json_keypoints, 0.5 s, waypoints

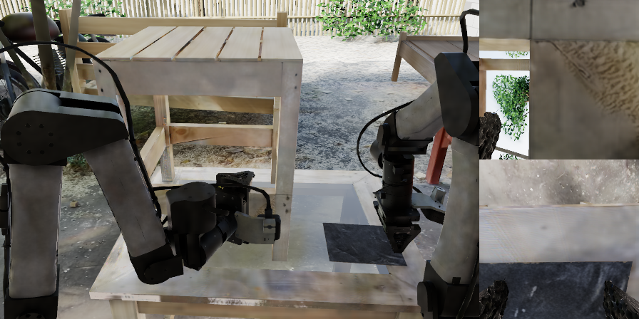R 272 -335 25, -5 -11 -99, -99 10 4, 71. L 248 -16 151, 88 -47 -2, -2 -1 -100, 89. Camera -367 -1 540, 89 0 -45, 0 -100 0
{"right": {"points": [278.8, -321.5, 144.4, 317.2, -339.7, 23.4, 227.2, -330.6, 27.3]}, "left": {"points": [142.3, 40.6, 153.4, 246.9, -16.2, 96.9, 249.4, -15.6, 205.6]}}

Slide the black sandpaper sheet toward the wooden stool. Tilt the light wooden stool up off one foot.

{"right": {"points": [282.5, -321.3, 136.3, 324.8, -339.7, 16.7, 235.1, -331.4, 17.6]}, "left": {"points": [140.9, 44.2, 144.2, 244.6, -13.2, 112.8, 246.5, -15.3, 162.9]}}
